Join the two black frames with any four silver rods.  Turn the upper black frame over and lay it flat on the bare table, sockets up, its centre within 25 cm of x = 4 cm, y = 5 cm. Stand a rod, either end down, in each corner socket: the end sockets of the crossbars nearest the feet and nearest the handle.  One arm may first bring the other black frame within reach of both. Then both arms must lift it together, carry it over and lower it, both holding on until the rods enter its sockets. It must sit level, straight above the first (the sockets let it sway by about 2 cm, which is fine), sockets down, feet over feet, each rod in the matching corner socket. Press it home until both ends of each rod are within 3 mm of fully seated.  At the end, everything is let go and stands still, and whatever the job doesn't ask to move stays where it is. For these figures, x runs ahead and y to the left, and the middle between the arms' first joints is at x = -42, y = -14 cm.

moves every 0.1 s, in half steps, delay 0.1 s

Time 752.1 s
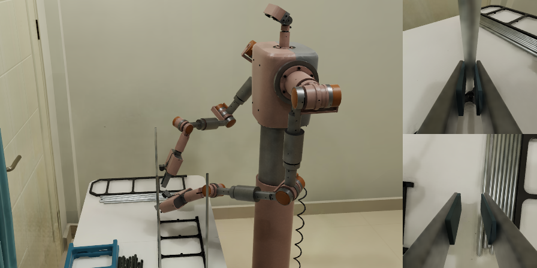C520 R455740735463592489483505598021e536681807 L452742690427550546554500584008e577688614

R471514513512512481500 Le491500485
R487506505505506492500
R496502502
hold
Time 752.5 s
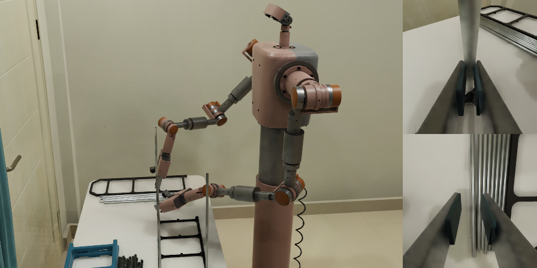C520 R449742738473596498491499600021e526676798 L452742690427550546554501584008e576688613

hold
hold
hold
hold
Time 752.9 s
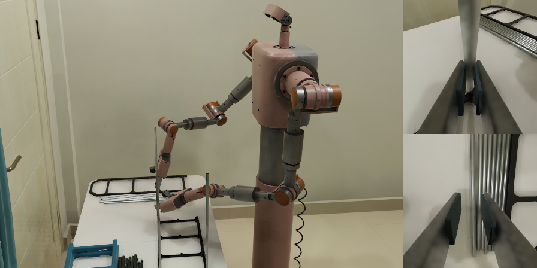C520 R449742738473596498491499600021e526676798 L452742690427550546553500585008e576688613

hold
R502518496 L502504498
R503534494500498500500 L504506496
R505558492 L506510497
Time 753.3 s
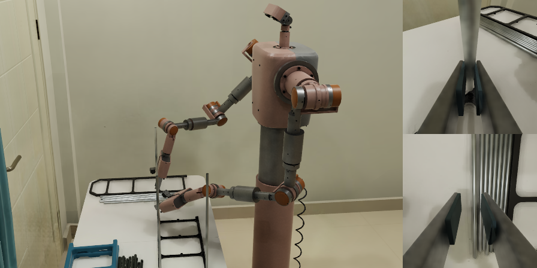C520 R449744737473596498491500600021e526676797 L452742690427550546554500584008e576688613

R507574491500498498500 L508514499498500498493
R507566493 L506516499
R504548496 L502512500
R502528498 L500506498
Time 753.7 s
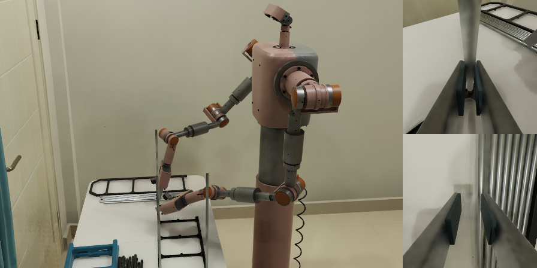C520 R449756736474596497490500599021e528677795 L453745689427551546554501584008e576688613

R502516498 Le493500489
R501506490 Le491500487
R502502482
R504498478
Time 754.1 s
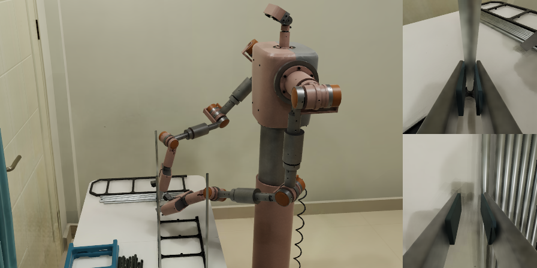C520 R449759734474596498489499599021e528677793 L453746689427551546553500585008e576688612

R504494480
R500482500
R498474520
R498478520
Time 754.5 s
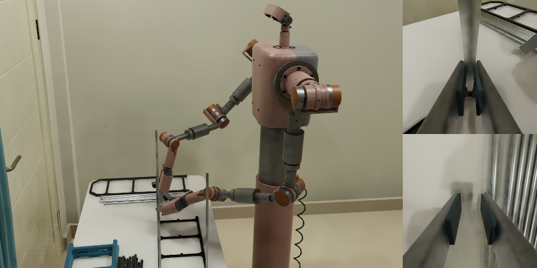C520 R451757731474597497489500599021e528677792 L453746689427551546554500584008e576688612

R496486522
R497492512 Le491498489
R500498504 Le491498489
hold
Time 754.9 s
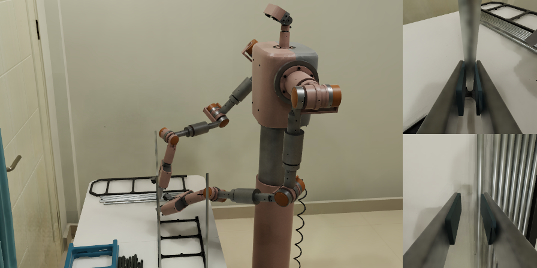C520 R450754734474596497489500599021e528677795 L453745689427551546553500585008e575688611

hold
hold
hold
hold
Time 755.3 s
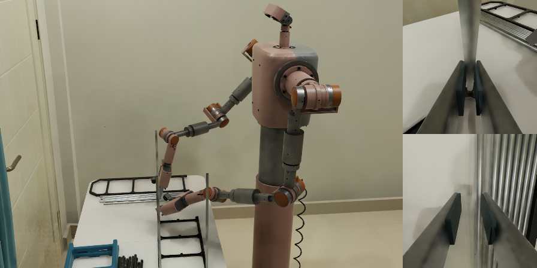C520 R450754734474596497489500599021e528677795 L453746689427551546553500585008e575688610

hold
R498512500500498500500 L500504502
R498526498 L500508502
R498526500 L500510502
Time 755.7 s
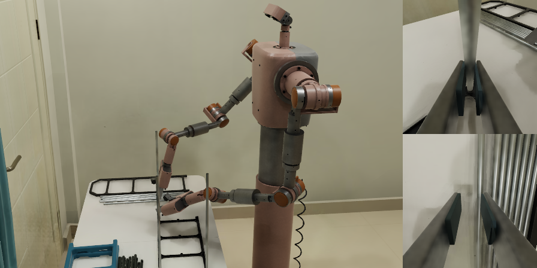C520 R450755735474596497488500599021e528677795 L453746689427551546554501584008e575688610

R500522500 L500510500
R501510492 L500510500
R501504486 L500512500
R502500480 L498510502
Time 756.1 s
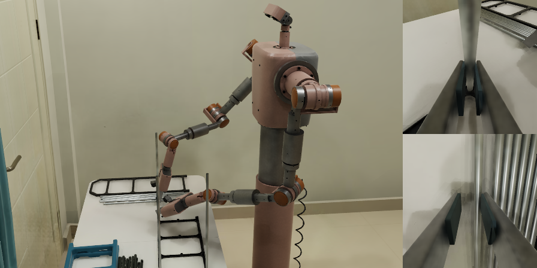C520 R449759735474596497488499599021e528677794 L453748689427551546554501584008e575688612

R502500478 L498510500
R502494482 L500508500
R504490484 L500506500
R500482502
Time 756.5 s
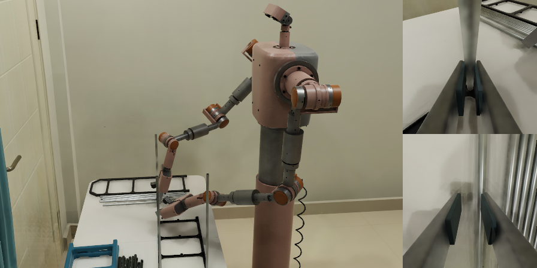C520 R450759731474596497488500599021e527676791 L453750689427551546554500584008e575688613

R498476520
R496480522 Le493500489
R496486522e490496521 Le491500487
R499494510e491496513
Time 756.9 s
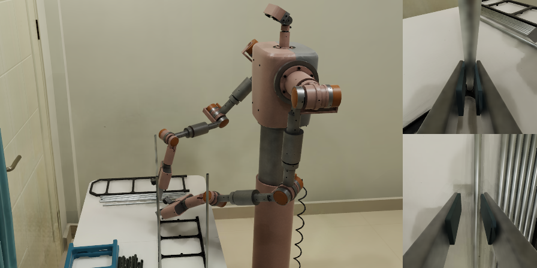C520 R450755733474596497488500599021e527676793 L453750690427551546553500585008e574688613

R497498506
hold
hold
hold
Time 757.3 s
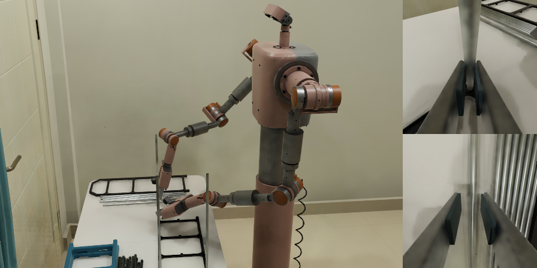C520 R450755734474597497488500599021e527676795 L453750690427551546553500585008e574688613

hold
hold
hold
R500506500 L500500500500500500523
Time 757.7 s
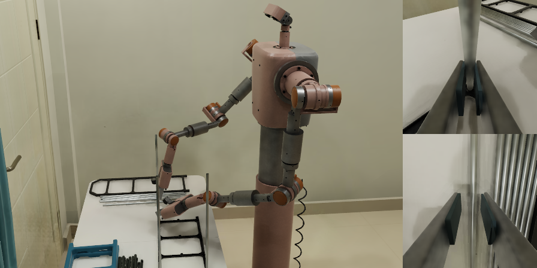C520 R450755734474597497488500599021e527676795 L453750689427551546553500585008e574688612

R498512502 L502500500500500500523
R496522502 L511494493500500500512
R494530503 L519486488
R496526504 L538474478
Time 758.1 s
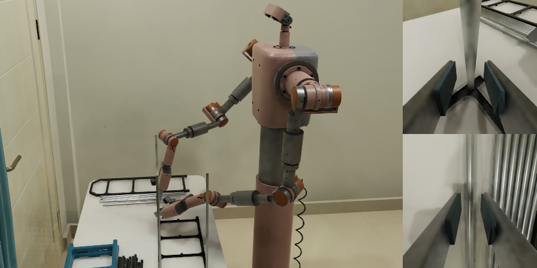C520 R449758735474597497489500599021e527676795 L454749689427551546554501584030e575688610

R498518502 L557464469
R498510500500500500478 L584456480498506502500
R500504500500502498478 L605452496498510504500
R500500500500500500493 L618448505500514502500
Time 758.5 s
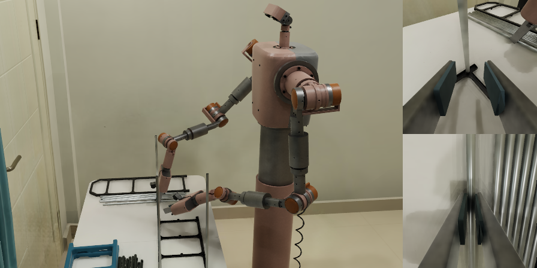C520 R449761736474597498489499599008e527676794 L467741684427550547555502583030e584689598

R500500500500500500493 L622446508500514500500e565490432
R500500500500500500493 L620442509500514500500
L620440509502514498500
R500484500 L612438507502512496500
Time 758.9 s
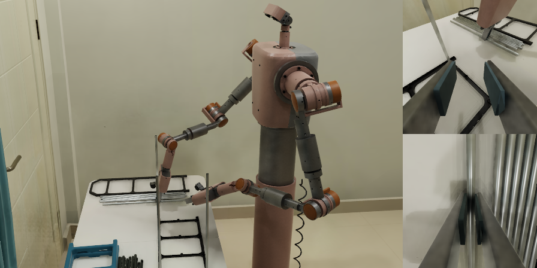C520 R449761736474597498489499599007e526676794 L490730686432550554563502578030e597687586

R500466500 L606440506504512496500e566482466
R515446487493494511493 L557468513504508498500e544494498
R530432479484488525493 L512500519
R551432471474480536493 L490510517
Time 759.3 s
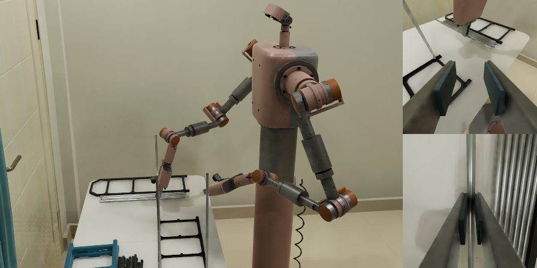C520 R450752732469595493486503599007e530678799 L507722688437550559568499573030e607685580

R564436464470476543493 L489508515
R570438462470476545493 L491504507
R572436461469476547493 Le514502517
R572436459469474547493 Le520502518
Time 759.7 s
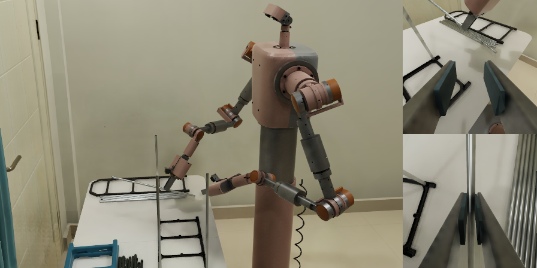C520 R461738724445576467467516593007e549684816 L505723690437550559568500573030e606686583

R572440459470474545493
R570442458470474545493
R570442456469474547493
R569442454471474547493
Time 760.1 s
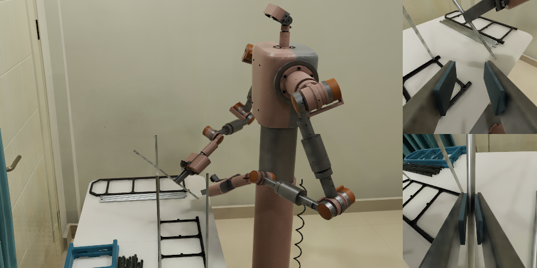C520 R475724715432544441444520580007e567685829 L505723690437550559568500573030e608686585

R567442452472476546493 Le517500516
R565444452470476545493 Le518502518
R565444450469474547493
R561448454472476544493
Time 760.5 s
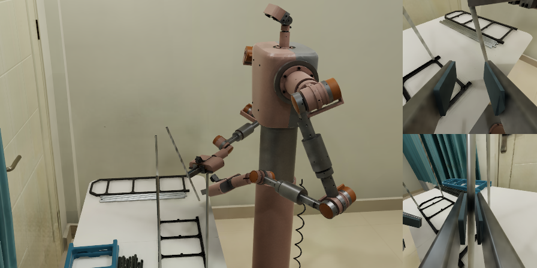C520 R488711705437505423424512563007e581685827 L505723690437550559568500573030e609686587

R557450453472478542493
R539464466481484530493
R524478478488490517493
R511488489493494507493 Le511500511
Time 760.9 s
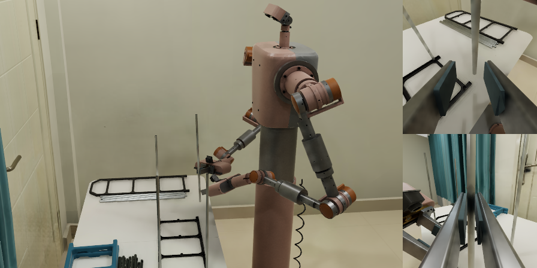C520 R499703697450478416414501551007e584687819 L505723690437550559568500573030e610686587

R502498496 Le511500511
hold
hold
hold
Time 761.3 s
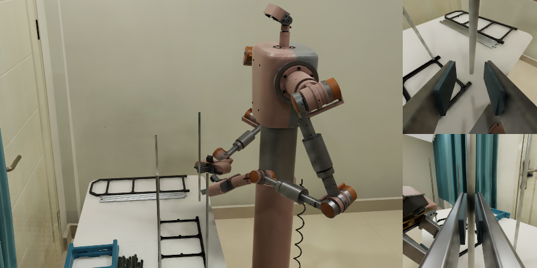C520 R499702696452475416413500549007e583687818 L505723690437550559568500573030e611686588

L493506509
L484514519
L475522530
L467526535
L473520528
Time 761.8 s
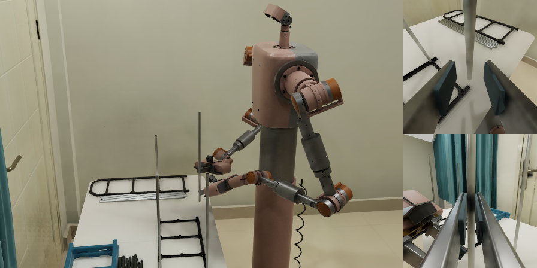C520 R499702696452475416413500549007e583687818 L502726695437550559568500573030e608687592

L480512518e493506531
L489506509500500500470e504502522
L496502504500500500470
L500502500500500500488
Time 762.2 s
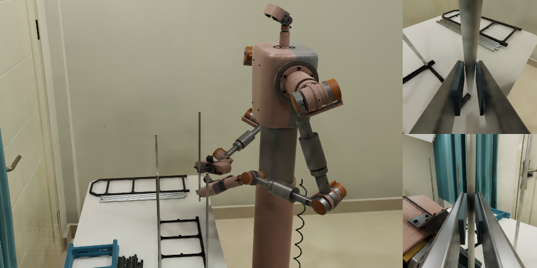C520 R499702696452475416413500549008e582687818 L498728698437550559569500573010e606688598

L500502500500500500493
R500500500500500500519 L500502500500500500493
R500500502500500500519 L500502500500500500493
R512506523502502500508
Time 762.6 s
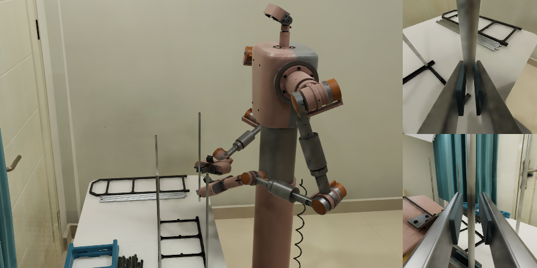C520 R499702696452475416413500549022e583687819 L498728698437550559569501573008e606688598

R524514546 Le509500511
R511528577509506489500 L489534485e496500496
R491538598518512478500 L481568472502502500493
R471540612525518470508 L485570472
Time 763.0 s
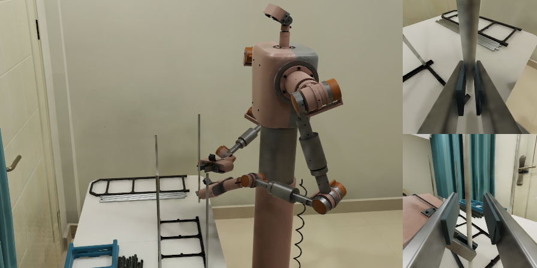C520 R501705706449481416415503552026e587684827 L497732697437549560569499573008e606688598

R459544617529520465508 L492554483498504500493
R453542618532520463500 L496532496
R453542618531520465500 L496516498e501500510
R453540618529522471500 L498508500e507500511
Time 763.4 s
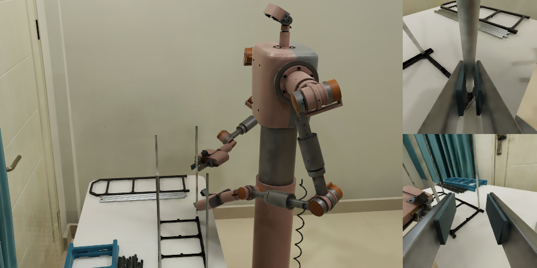C520 R493714730436513424425512565034e588676847 L495742694438550561570500571008e603688595

R453542618525524472500
R453542616520528480500
R451542616519530486500
R451542618515532489500
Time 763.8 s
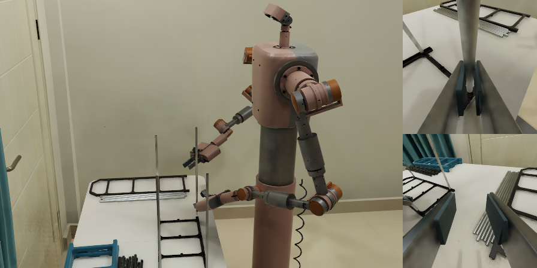C520 R482723754428536441441512580034e586669858 L495743694438550561570500571008e603689596

R453544618513532495500
R450546620510536503500
R453546616507538507500
R453546618507538509500
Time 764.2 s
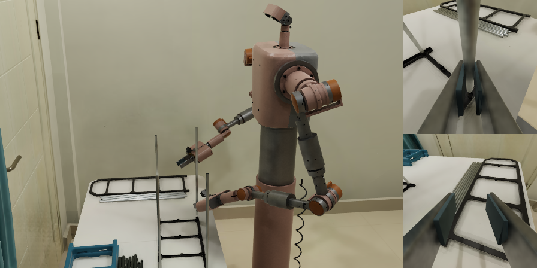C520 R472731778417541463462505592034e595670852 L495743694438550561570500571008e603689596

R453546618505538509500
R460548605505534509500
R465550589503530508500
R481544548502518504500
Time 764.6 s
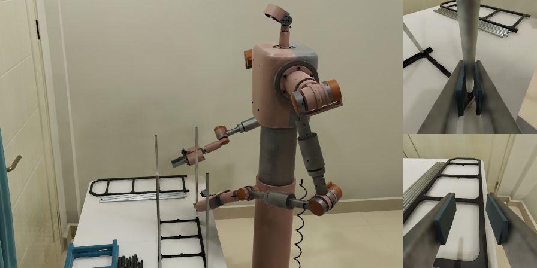C520 R463741800408536486485499599034e604678833 L495743694438550561570500571008e603689596

R494538516500506500500
R500520502
R498504502
hold
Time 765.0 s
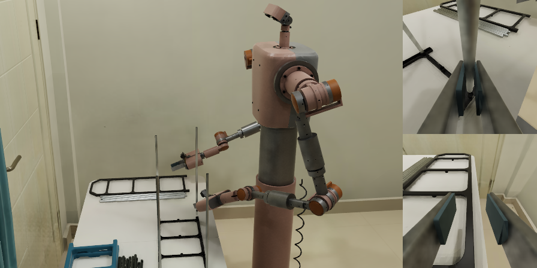C520 R462747804407536491490499600034e603681824 L495743694438550561570500571008e603689596

hold
R500510500 L504504498
R500518500 L506506497
R498534498 L504510496
R498544498 L500512498
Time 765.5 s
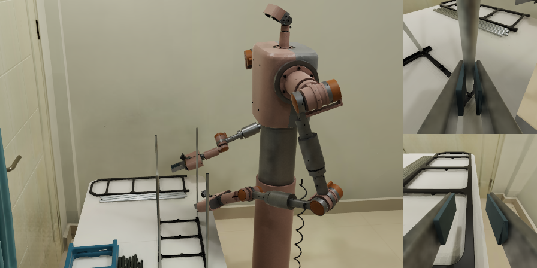C520 R462750804407536491490499599034e603682823 L495744694438550561570500571008e604688596

R498542500 L500508498
R498536500498500498500
R500524500
R500514500
